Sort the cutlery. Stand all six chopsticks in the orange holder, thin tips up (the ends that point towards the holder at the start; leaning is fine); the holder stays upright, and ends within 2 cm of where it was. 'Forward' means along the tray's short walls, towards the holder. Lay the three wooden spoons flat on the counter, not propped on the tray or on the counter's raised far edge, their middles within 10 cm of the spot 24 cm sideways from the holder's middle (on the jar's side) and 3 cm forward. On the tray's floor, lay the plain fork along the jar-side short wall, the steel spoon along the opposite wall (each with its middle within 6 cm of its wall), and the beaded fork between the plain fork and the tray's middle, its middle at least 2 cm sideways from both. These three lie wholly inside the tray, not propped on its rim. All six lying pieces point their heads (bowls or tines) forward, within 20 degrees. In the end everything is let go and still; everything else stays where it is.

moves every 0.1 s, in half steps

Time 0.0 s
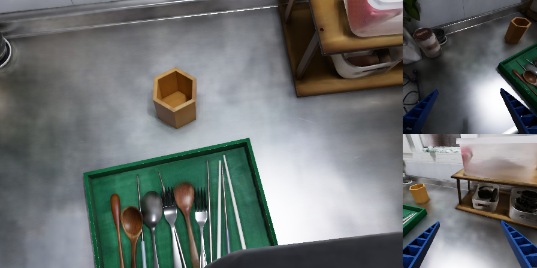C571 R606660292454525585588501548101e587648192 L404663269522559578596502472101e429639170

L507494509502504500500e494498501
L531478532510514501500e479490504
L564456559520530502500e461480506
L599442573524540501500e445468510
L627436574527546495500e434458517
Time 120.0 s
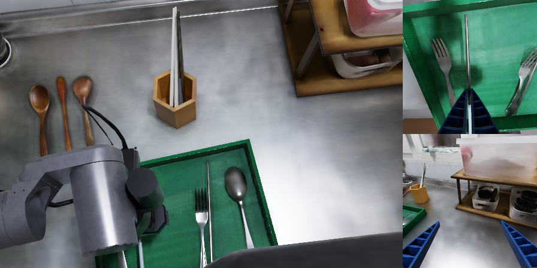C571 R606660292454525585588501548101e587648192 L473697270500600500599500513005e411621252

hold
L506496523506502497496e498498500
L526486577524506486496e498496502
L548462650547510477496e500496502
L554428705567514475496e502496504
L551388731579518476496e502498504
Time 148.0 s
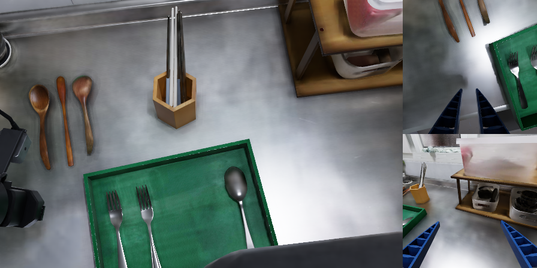C571 R606660292454525585588501548101e587648192 L428683278502598517599500486022e390604214

hold
hold
hold
hold
hold
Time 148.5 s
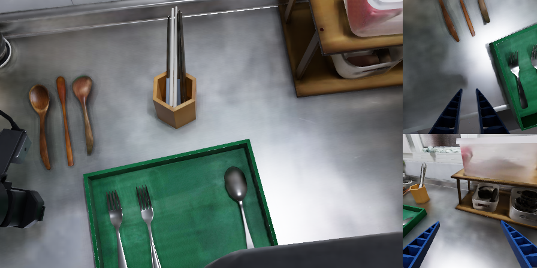C571 R606660292454525585588501548101e587648192 L428683278502598517599500486022e390604214

hold
hold
hold
hold
hold
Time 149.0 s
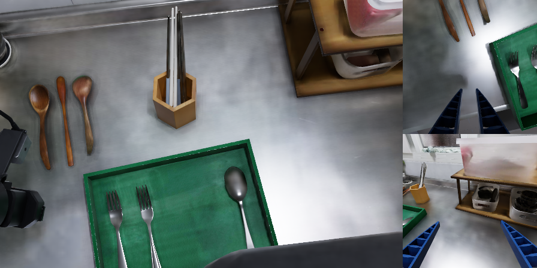C571 R606660292454525585588501548101e587648192 L428683278502598517599500486022e390604214

done
